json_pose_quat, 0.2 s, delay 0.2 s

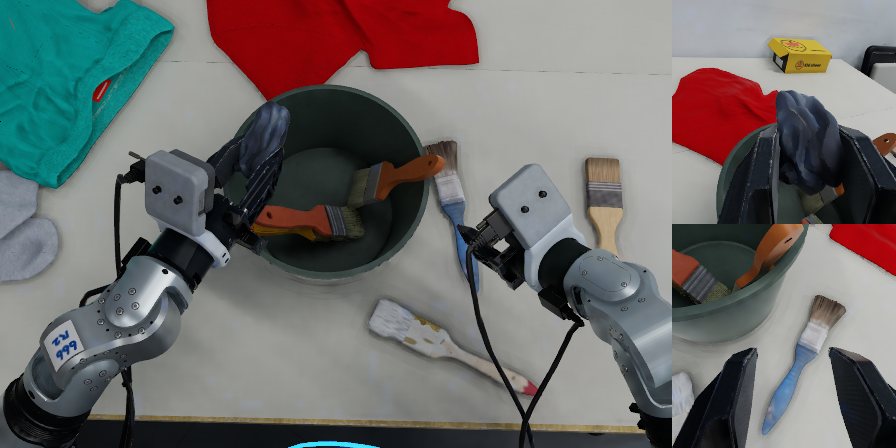R 334 -126 125, 58 52 -63, 69 -72 4, 40. L 351 84 214, 88 -46 -11, -43 -87 23, 30. Camera 92 17 842, 30 0 -95, 5 -100 2
{"right": {"position": [0.334, -0.126, 0.125], "rotation": [0.144, -0.835, -0.342, -0.406], "gripper": 0.040}, "left": {"position": [0.351, 0.084, 0.214], "rotation": [0.235, 0.740, -0.093, 0.623], "gripper": 0.030}}

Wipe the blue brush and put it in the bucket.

{"right": {"position": [0.318, -0.139, 0.090], "rotation": [0.111, -0.852, -0.221, -0.461]}, "left": {"gripper": 0.000}}
